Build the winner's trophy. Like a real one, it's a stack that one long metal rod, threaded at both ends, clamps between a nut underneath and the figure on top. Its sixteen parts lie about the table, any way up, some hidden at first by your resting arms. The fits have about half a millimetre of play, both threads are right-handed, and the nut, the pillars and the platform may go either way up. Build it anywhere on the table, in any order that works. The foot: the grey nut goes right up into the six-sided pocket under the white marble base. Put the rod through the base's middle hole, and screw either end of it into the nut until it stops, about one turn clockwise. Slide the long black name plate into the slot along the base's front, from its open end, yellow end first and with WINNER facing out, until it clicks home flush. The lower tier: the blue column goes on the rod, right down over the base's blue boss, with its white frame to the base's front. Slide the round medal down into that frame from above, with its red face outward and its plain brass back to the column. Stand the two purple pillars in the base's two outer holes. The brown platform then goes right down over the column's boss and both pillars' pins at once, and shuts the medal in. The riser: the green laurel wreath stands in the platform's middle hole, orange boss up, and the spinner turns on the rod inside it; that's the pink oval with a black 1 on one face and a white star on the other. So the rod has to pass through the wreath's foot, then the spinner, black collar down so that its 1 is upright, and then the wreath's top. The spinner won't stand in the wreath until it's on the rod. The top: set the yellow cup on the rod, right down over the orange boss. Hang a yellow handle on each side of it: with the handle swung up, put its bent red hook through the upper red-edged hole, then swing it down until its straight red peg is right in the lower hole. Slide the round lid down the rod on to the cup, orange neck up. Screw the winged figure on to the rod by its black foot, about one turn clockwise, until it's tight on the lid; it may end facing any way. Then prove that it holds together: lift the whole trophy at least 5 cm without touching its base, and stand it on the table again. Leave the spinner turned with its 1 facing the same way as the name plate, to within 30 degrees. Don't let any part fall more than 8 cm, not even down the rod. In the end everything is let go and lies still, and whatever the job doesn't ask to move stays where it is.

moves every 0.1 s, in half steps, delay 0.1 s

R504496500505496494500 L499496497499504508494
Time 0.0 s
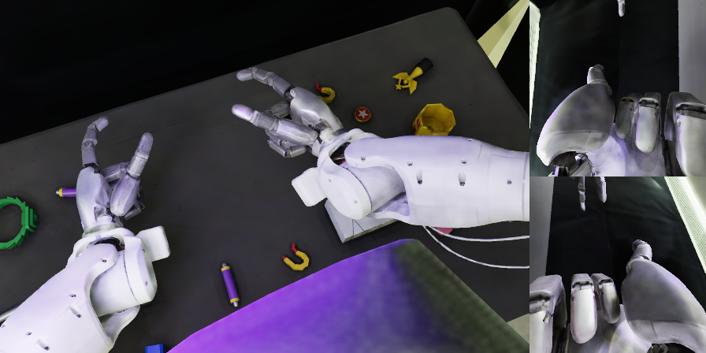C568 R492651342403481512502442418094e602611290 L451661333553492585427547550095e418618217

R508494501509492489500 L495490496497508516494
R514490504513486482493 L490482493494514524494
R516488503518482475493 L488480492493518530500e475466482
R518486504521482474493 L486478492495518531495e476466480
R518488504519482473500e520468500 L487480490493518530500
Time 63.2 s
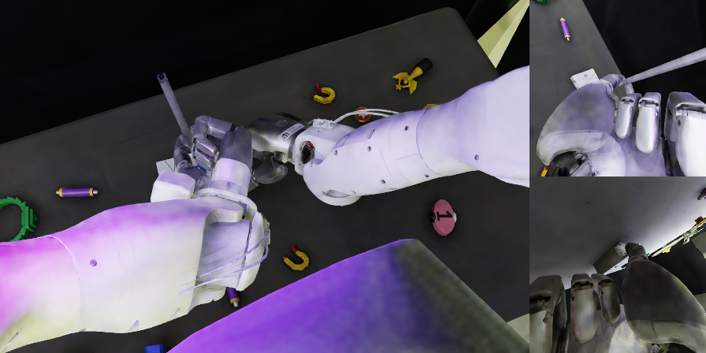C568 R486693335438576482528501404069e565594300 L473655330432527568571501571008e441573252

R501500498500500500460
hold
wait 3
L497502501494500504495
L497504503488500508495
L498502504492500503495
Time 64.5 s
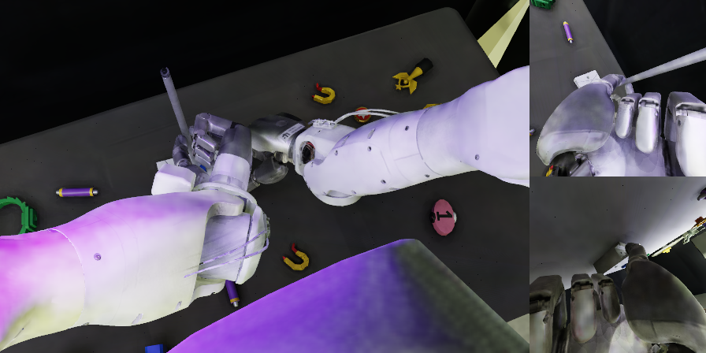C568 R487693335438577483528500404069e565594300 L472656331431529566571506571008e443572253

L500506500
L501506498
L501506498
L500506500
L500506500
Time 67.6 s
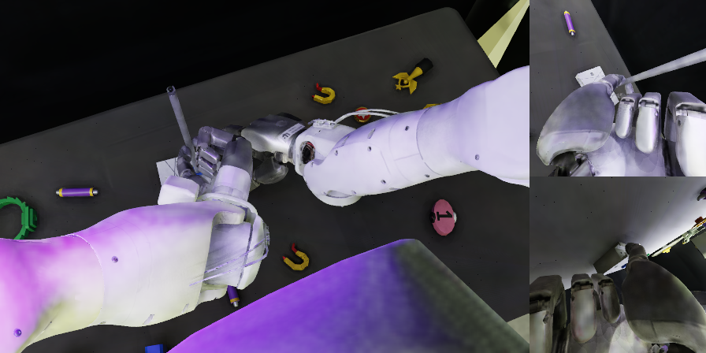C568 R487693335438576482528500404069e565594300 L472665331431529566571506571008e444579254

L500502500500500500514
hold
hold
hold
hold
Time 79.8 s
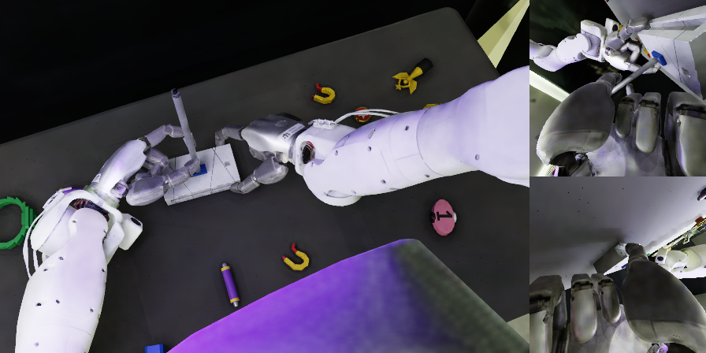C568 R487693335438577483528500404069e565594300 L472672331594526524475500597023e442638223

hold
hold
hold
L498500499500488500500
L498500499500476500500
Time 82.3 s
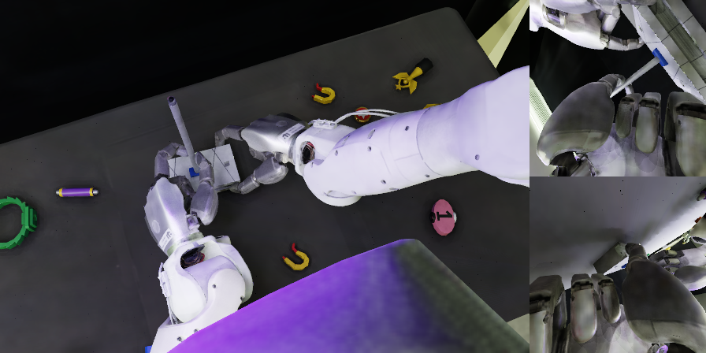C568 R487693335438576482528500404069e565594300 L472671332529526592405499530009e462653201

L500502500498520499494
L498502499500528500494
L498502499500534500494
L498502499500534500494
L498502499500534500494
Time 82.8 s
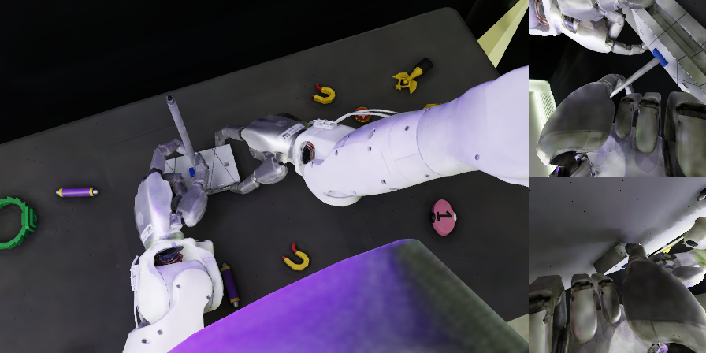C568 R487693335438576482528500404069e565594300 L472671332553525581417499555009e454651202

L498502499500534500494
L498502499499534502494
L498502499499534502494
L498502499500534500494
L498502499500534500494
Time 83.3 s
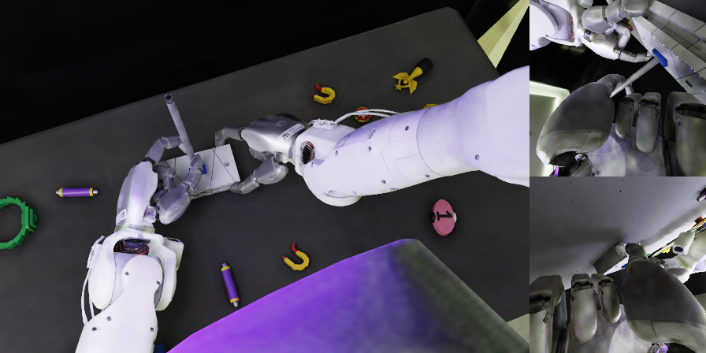C568 R487693335438576482528500404069e565594300 L472671331574525562436499577009e447647206

L498502499498534499494
L498502499498534499494
L498502499500534500494
L498502499499530502494
L497502501499524502494
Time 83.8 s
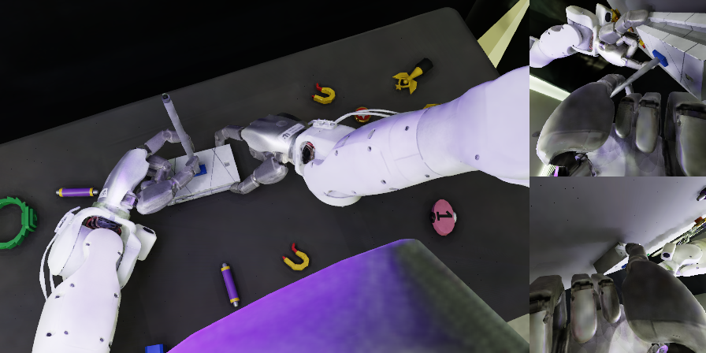C568 R487693335438576482528500404069e565594300 L472671331590526536463499593009e442642215

L499502502500514500494
hold
hold
hold
hold
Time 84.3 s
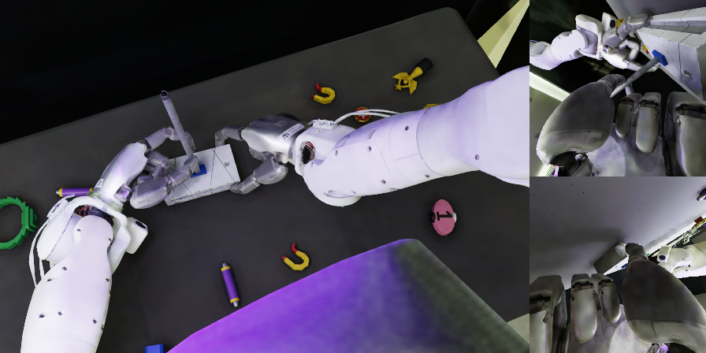C568 R487693335438576482528500404069e565594300 L472671331592525530469499595009e442640220

hold
hold
hold
L499504497499500502519
L499502497499500502519
L500502500500500500514
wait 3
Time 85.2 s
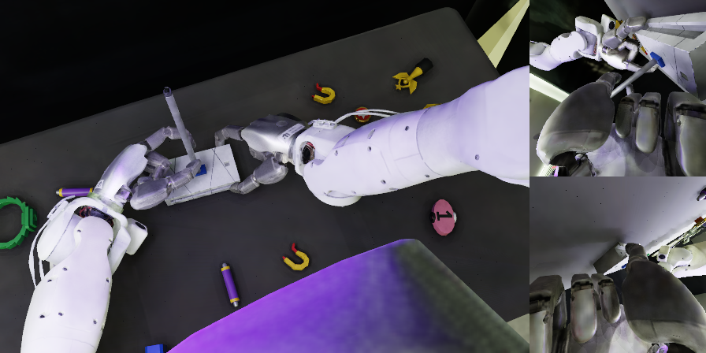C568 R487693335438576482528500404069e565594300 L472672331592526530469500595022e442640219

hold
L498500499500488500500
L498500499500478500500
L499504497498472499500
L500502500500468500500
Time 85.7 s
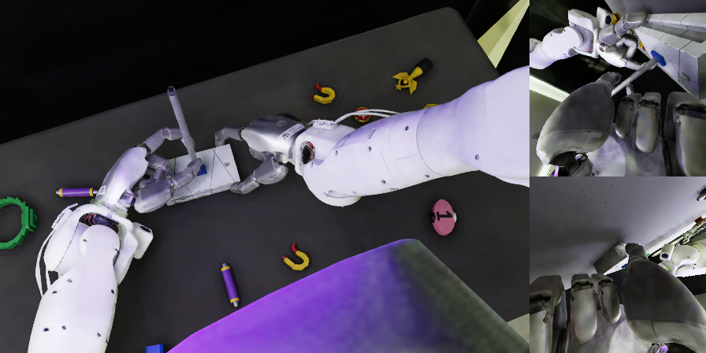C568 R487693335438576482528500404069e565594300 L472672331587526543456499590023e443643213

L501504498500466500500
L501502498500466500500
L501502498500466500500
L501502498500466500500
L503502499498466499500
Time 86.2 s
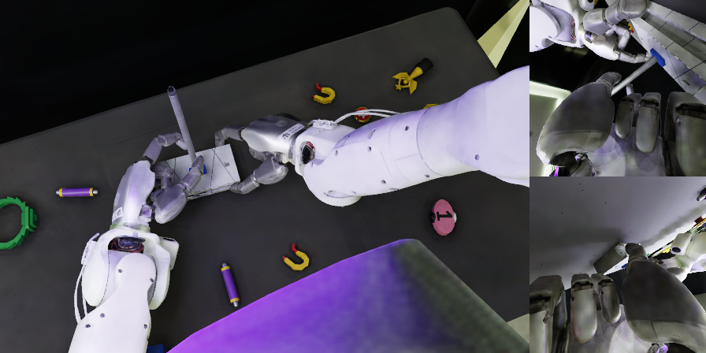C568 R487693335438576482528500404069e565594300 L472672331568526568429499571023e449649204

L503502499498466499500
L503500499500466500500
L502500501500466500500
L502502501501466498500
L503500499501466498500
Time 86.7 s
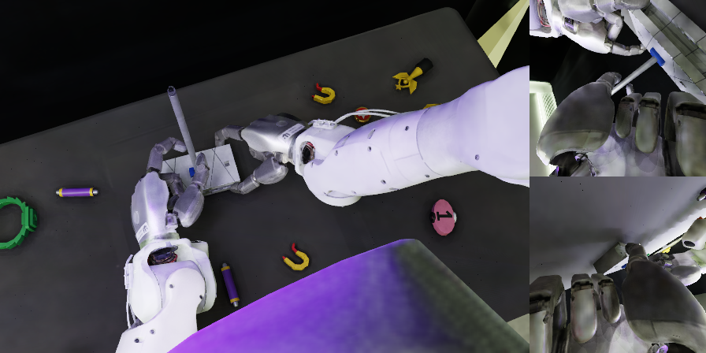C568 R487693335438576482528500404069e565594300 L471672331540526588409499541023e458652201

L503500499500470500500
L503500499500476500500
L502502501500488500476
L502502501500498500476
L500500500500500500495
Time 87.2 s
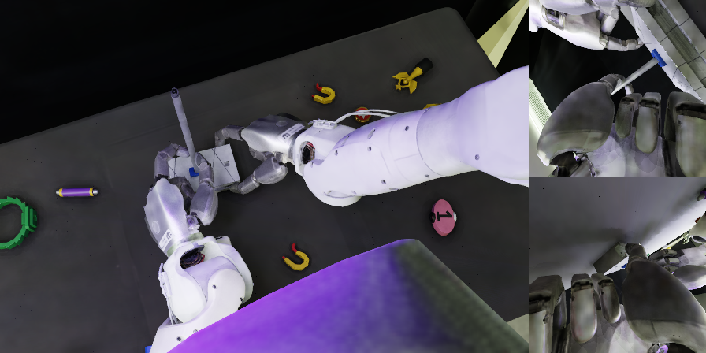C568 R487693335438576482528500404069e565594300 L472672331527526593404499529008e463653202

L500500500500500500495
L500502500500500500495
L500502500500510500495
L500500500500520500495
L500500500500528500495
L500502500500534500495
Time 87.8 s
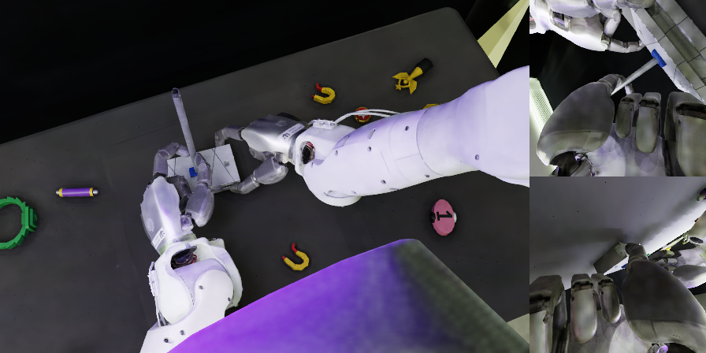C568 R487693335438576482528500404069e565594300 L472672331539525588409499541008e459652201

L498502499499534502495
L498500499499534502495
L498500499500534500495
L498502499500534500495
L498502499500534500495
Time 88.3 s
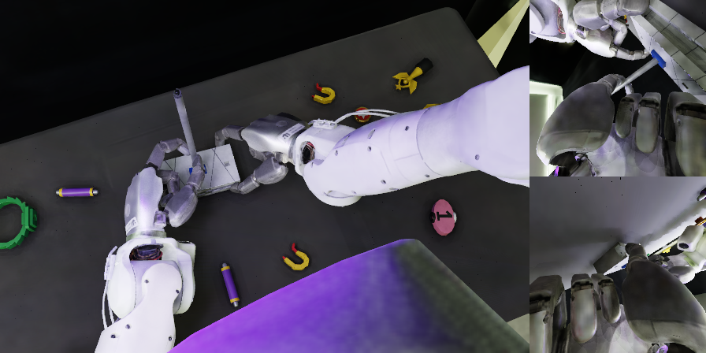C568 R487693335438576482528500404069e565594300 L472672331568525569429499570008e449649204

L498502499498534499495
L500502500497534501495
L499500502499534502495
L497500501500534500495
L498502499500534500495
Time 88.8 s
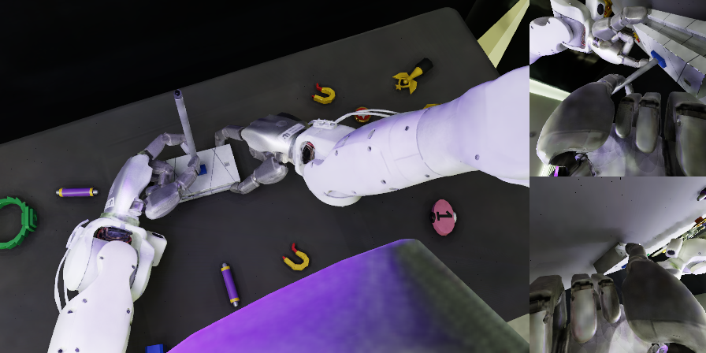C568 R487693335438576482528500404069e565594300 L472672331585526546452500588008e443644211

L498502499500530500495
L499502502500526500495
L499502502499512502495
hold
hold
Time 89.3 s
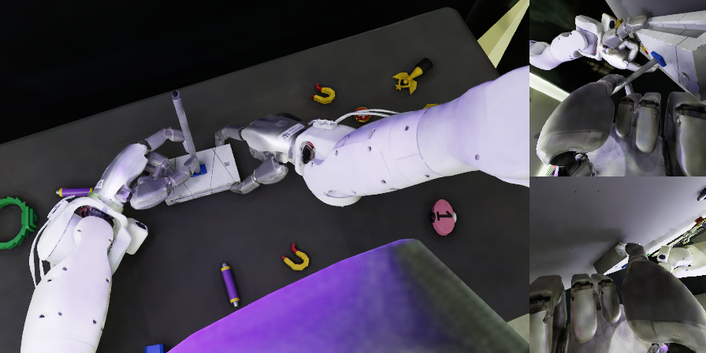C568 R487693335438577483528500404069e565594300 L472672331592526531468500595008e442640220

hold
hold
L500502500500500500520
L500502500500500500520
L500502500500500500514
hold
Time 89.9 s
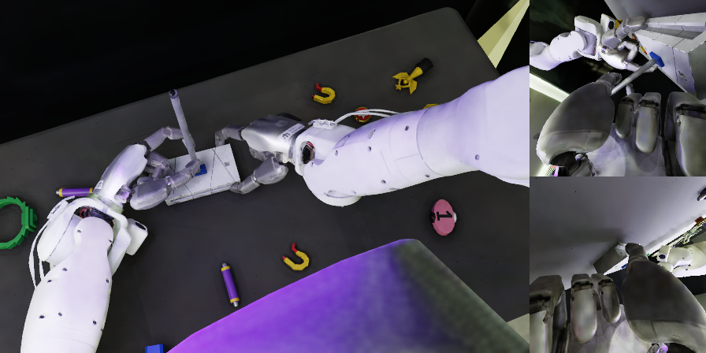C568 R487693335438577483528500404069e565594300 L472672331591526531468500595022e442640220

hold
hold
hold
L500498500500490500500
L500498500500480500500
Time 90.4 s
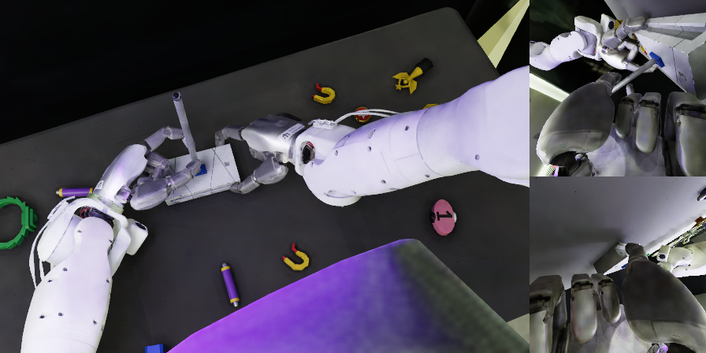C568 R487693335438577483528500404069e565594300 L472672331591526534465499594022e442641217

L499504497500472500500
L499502497500466500500
L499502497498466499500
L499502497498466499500
L500502500500466500500
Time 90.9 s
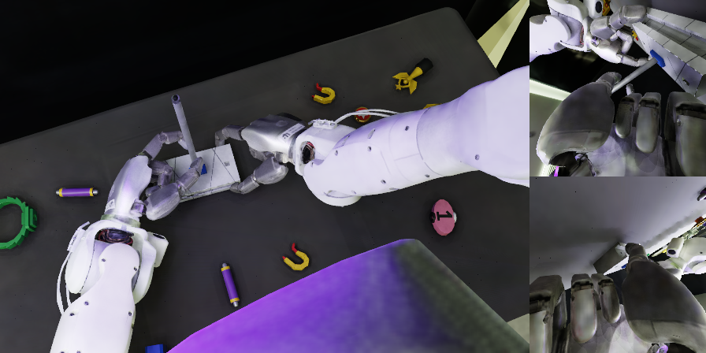C568 R487693335438577483528500404069e565594300 L472672331577526559439500579022e446647207

L500502500500466500500
L503502499500466500500
L503502499500466500500
L503500499500466500500
L501500498500466500500
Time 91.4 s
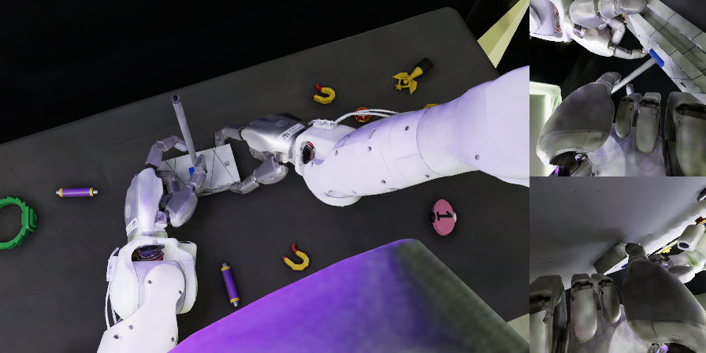C568 R487693335438577483528500404069e565594300 L471672331553526580417499556022e453651202

L500500500501466498500
L502500501501466498500
L504500500500470500500
L503502499498476499500
L500502500498488499476
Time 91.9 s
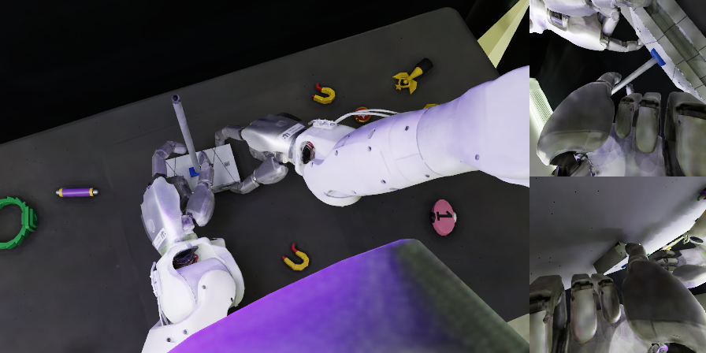C568 R487693335438576482528500404069e565594300 L472672331528526592404499529015e462653202

L502500501500496500476
L500502500500498500494
L500502500500500500494
L500500500500500500494
L500500500500510500494
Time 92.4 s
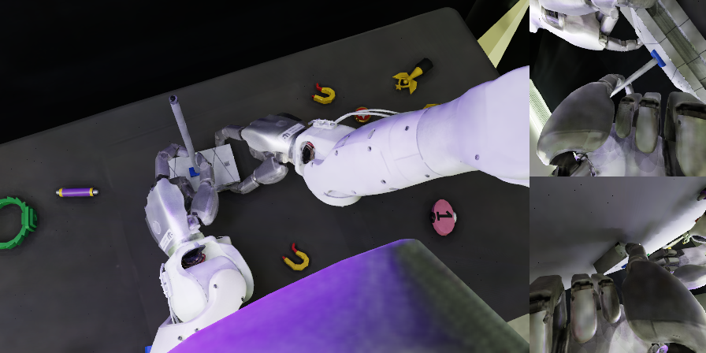C568 R487693335438576482528500404069e565594300 L472672331528526592404499529009e462653202

L500502500500522500494
L498502499500530500494
L498502499500532500494
L498502499500534500494
L498502499498534499494
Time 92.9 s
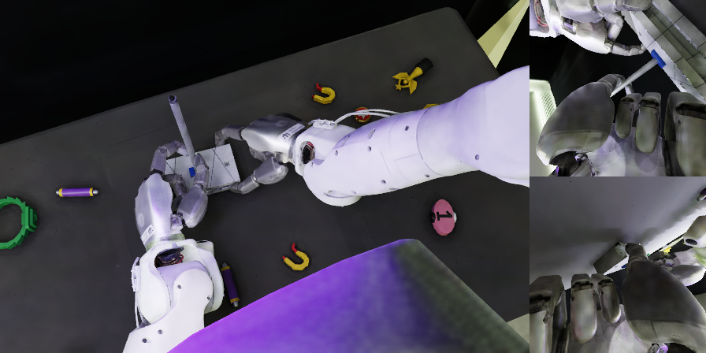C568 R487693335438576482528500404069e565594300 L472672331553525581417499555009e454651202

L498500499497534501494
L498502499499534502494
L498502499500534500494
L498502499500534500494
L498502499500534500494
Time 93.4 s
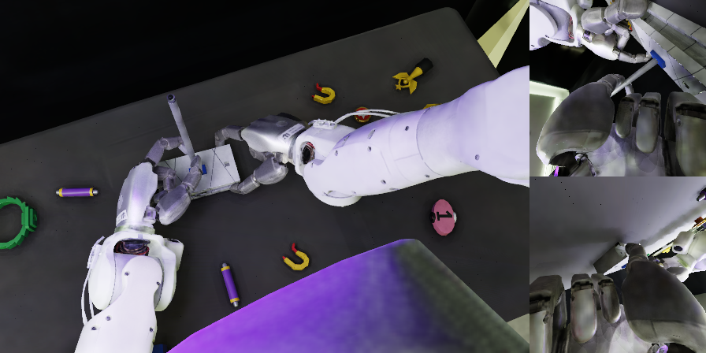C568 R487693335438576482528500404069e565594300 L472672331574526562436499577009e446647206

L497502501500534500494
L500502500500534500494
L500502500499534502494
L498502499499530502494
L497502501499524502494
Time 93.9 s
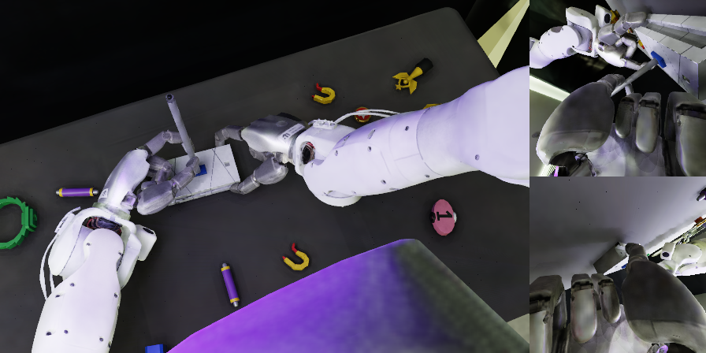C568 R487693335438576482528500404069e565594300 L472672331591526534465499594009e442642216

L499502502500512500494
hold
hold
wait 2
L500502500499500502519
L498502499499500502519
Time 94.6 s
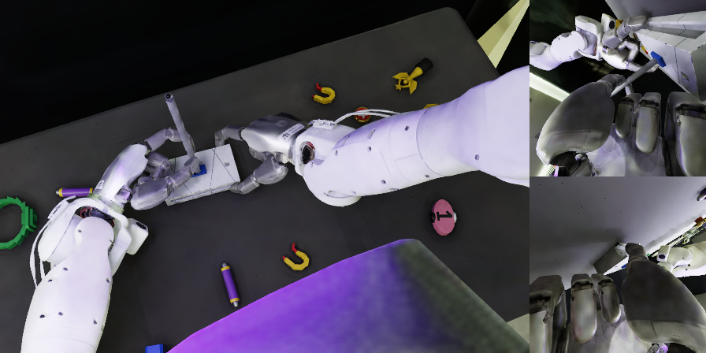C568 R487693335438576482528500404069e565594300 L472672331592526531468499595009e442640220

L500502500500500500516
hold
hold
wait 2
L498500499500490500500
L498500499500480500500
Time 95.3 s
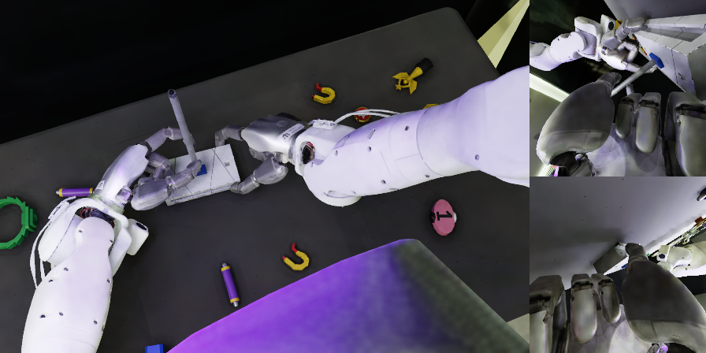C568 R487693335438576482528500404069e565594300 L472672331591526534466499594022e442641218

L499504497498472499500
L500502500498466499500
L501502498500464500500
L501502498500466500500
L501504498500466500500
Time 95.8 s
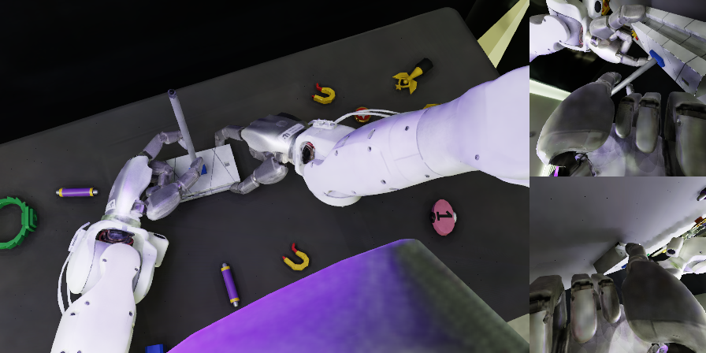C568 R487693335438576482528500404069e565594300 L472672331576526559439499579023e445647207

L501502498500466500500
L501502498498466499500
L500502500500466500500
L503502499500466500500
L503500499500466500500
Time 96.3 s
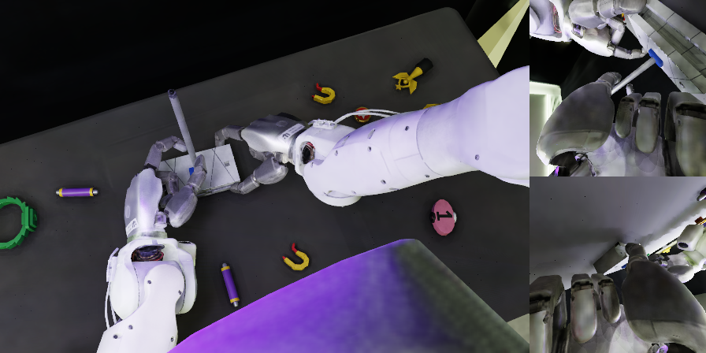C568 R487693335438576482528500404069e565594300 L471672331553526581417499555023e453651202

L503500499500466500500
L502500501500466500500
L504500502501472498500
L504502500499476497500
L503502499498486499476
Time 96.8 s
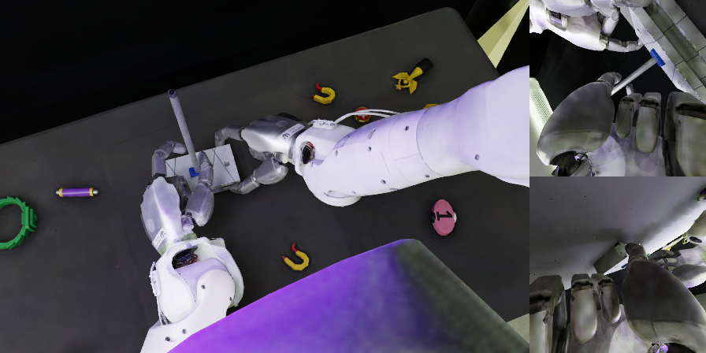C568 R487693335438576482528500404069e565594300 L471672331528526592404499529023e461653202

L502500501500496500476
L500502500500500500494
L500502500500500500494
L500502500500500500494
L500502500500510500494
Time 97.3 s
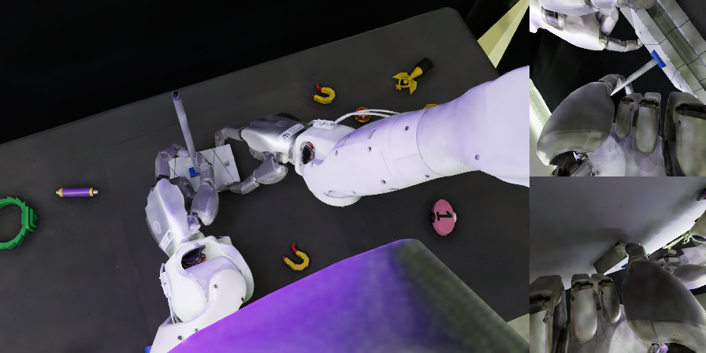C568 R487693335438576482528500404069e565594300 L472672331527526593404499528008e462653202

L500502500500522500494
L498502499500530500494
L498502499498532499494
L498502499497534501494
L498502499499534502494
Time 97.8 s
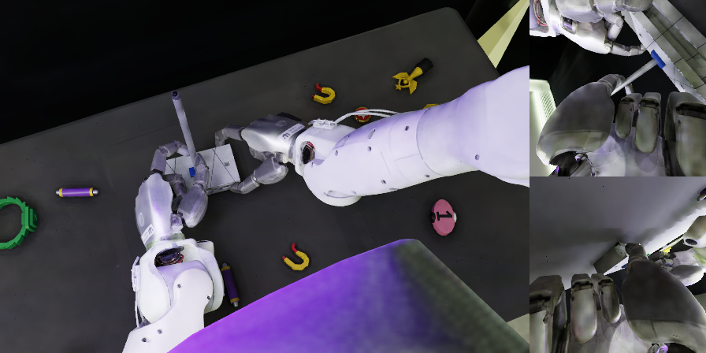C568 R487693335438577482528500404069e565594300 L472672331553526581417500555008e454651202

L498502499500534500494
L498502499500534500494
L498502499500534500494
L498502499500534500494
L498502499500534500494
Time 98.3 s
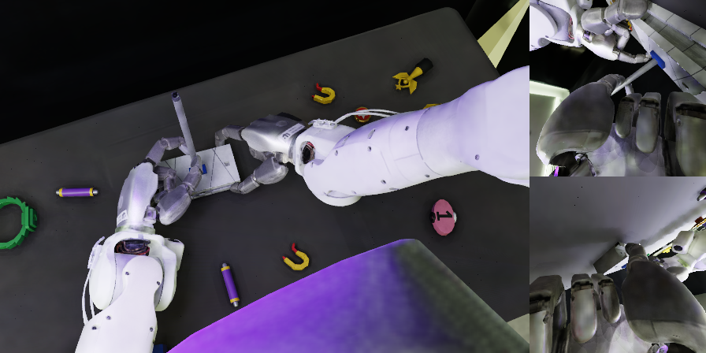C568 R487693335438577482528500404069e565594300 L472672331574525562436499577008e446647206

L498502499499534502494
L498502499499534502494
L497502501500534500494
L497502501500530500494
L499502502499524502494
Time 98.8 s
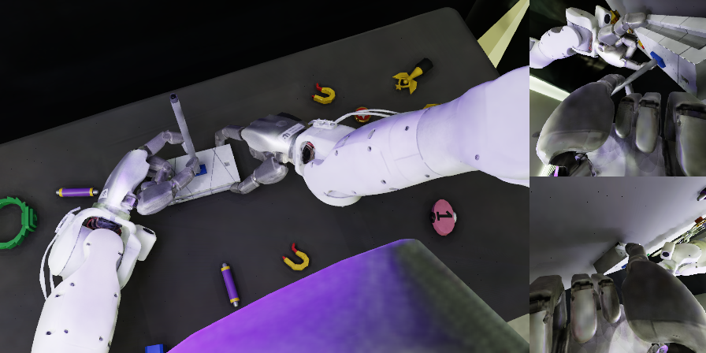C568 R487693335438577482528500404069e565594300 L472672331590525536463499593008e442642216

L500502500499512502494
hold
hold
hold
L500502500500500500520
L500502500500500500520
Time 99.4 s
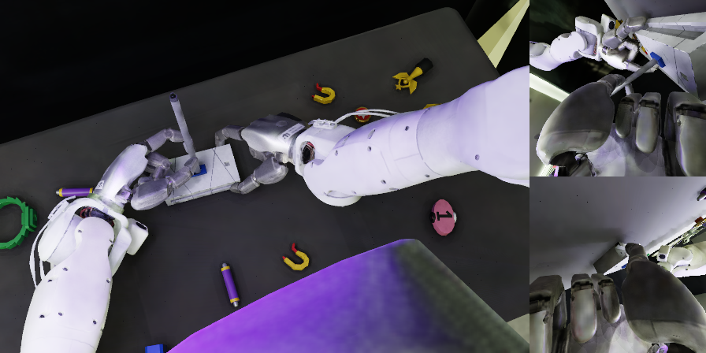C568 R487693335438577482528500404069e565594300 L472673331592526531468499595015e442640220

L500502500500500500514
hold
hold
hold
hold
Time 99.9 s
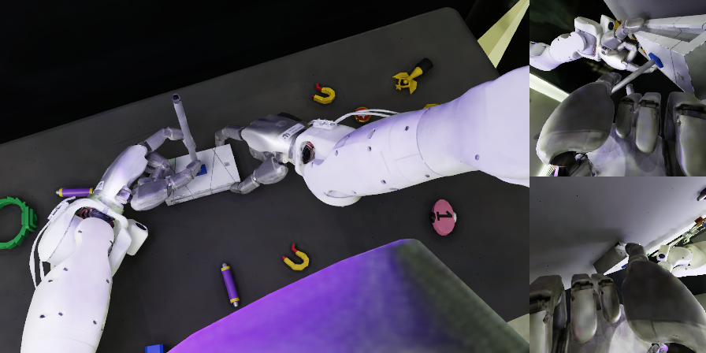C568 R487693335438577482528500404069e565594300 L472673331592526531468499595022e442641218

L500500500500490500500
L500500500500480500500
L498502499498472499500
L498502499498466499500
L499502497500464500500
L499502497500466500500
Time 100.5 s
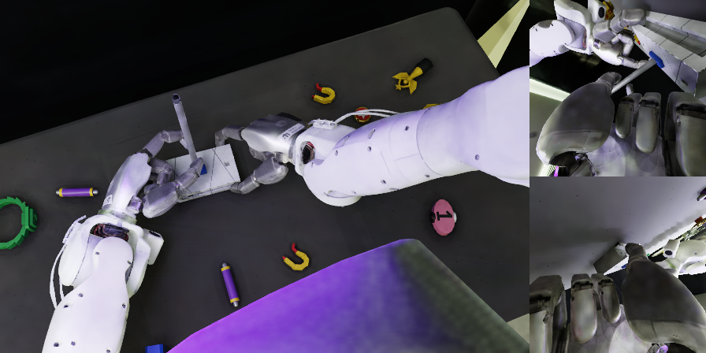C568 R487693335438577482528500404069e565594300 L472673331580526554444499583022e444645209

L501502498500466500500
L500502500500466500500
L500502500500466500500
L503500499500466500500
L503500499499466497500
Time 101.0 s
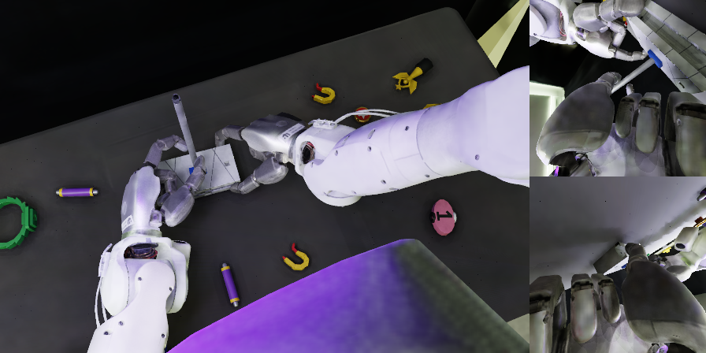C568 R487693335438577482528500404069e565594300 L471673331556526579419499558022e452650202

L503500499499466497500
L503500499500466500500
L502500501500466500500
L502500501500472500500
L503502499500476500500
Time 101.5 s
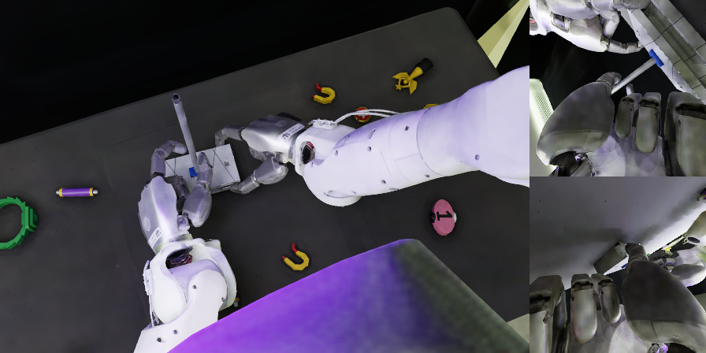C568 R487693335438577482528500404069e565594300 L471673331531526592405499532022e460653202

L500502500500486500476
L502500501501496498476
L500500500500500500494
L500500500500500500494
L498500499500500500494
L498500499500510500494
L500502500500520500494
